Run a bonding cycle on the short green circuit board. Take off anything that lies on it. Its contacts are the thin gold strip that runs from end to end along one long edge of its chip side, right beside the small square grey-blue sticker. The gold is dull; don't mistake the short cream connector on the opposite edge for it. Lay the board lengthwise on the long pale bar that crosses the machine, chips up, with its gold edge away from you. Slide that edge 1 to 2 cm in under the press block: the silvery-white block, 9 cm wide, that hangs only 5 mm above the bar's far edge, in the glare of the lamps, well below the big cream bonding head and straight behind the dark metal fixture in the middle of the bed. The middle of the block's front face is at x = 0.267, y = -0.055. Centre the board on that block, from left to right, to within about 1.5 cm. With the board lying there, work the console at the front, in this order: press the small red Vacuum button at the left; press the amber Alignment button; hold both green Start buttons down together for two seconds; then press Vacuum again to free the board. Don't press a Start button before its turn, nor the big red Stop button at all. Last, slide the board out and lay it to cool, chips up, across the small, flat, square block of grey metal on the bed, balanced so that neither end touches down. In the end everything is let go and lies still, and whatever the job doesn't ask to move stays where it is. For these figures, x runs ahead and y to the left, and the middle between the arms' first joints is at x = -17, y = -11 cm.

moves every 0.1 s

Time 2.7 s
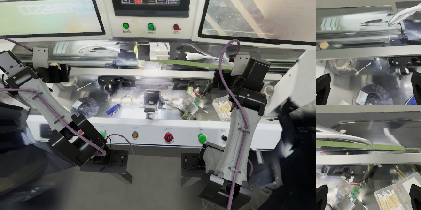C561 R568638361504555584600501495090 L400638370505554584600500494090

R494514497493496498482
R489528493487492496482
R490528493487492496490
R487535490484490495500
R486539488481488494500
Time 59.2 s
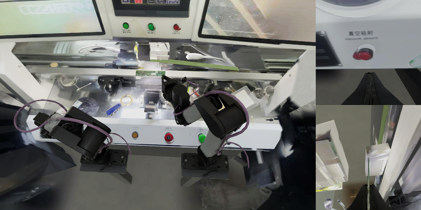C561 R506676386464511593501599488002 L403711326498596528600503496000

R505516513500503501499 L495514498499497502500
R501507513503502502499 L493505499500497503500
R501508514503501502499 L495503498499497502500
R500509510 L498503497498497500500
R499507506 L501503496498497499500
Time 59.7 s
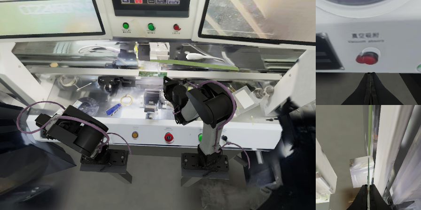C561 R508682390467511594500599488002 L401713327495596529600506497000

R498506504 L501504495498497499500
R497504504 L501503495498497499500
R498505503 L501503495498497499500
R498506503 L502503495498497499500
R499509503 L502503495498497499500
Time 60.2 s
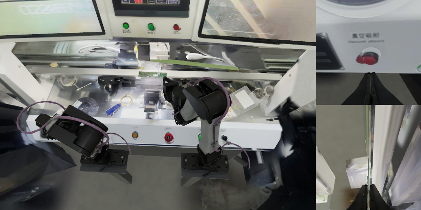C561 R508684391467510594499599489002 L401713327495596529600507497000

R499508503 L502503495498497499500
R499504502 L502503495498498499500
R498501502 L502503495498498499500
R498501502 L502503495498498499500
R498502502 L502503495498498499500
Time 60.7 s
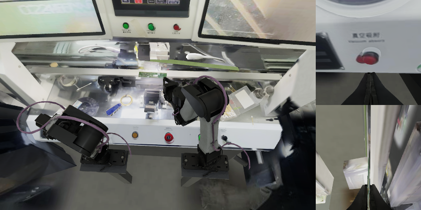C561 R508684391467509594499599490002 L401713326495596529600506497000

R499503501 L502503495498498499500
R499504501 L502503496
R499504501 L502502498
R499504501 L501501499
R499504501
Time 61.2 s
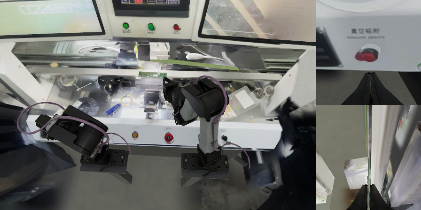C561 R508684391467509594499600490002 L401713326494596527600506499000

R499505501
R499505501
R499505501
R499505501
R499505501
R499504501
R499502501
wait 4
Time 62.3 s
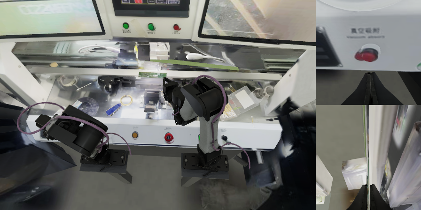C561 R507685391467509594499599490002 L401714325495596527600506499000

R500503500500503499499
R500504499500505499499
R500503501500505499499
R500503503500504499499
R501503504500503499499
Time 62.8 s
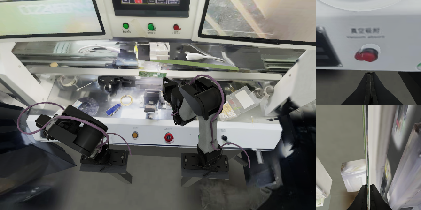C561 R507685392469508595499600491002 L401714325495596527600506499000

R501503505
R501502505
R502502506
R501503505
R502504506
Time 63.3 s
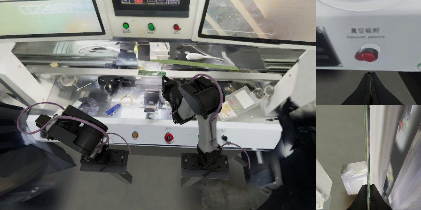C561 R507685394469508595498600491002 L401714325495596527600506499000

R502504507
R502503507
R502503505
R501503502
R501503501
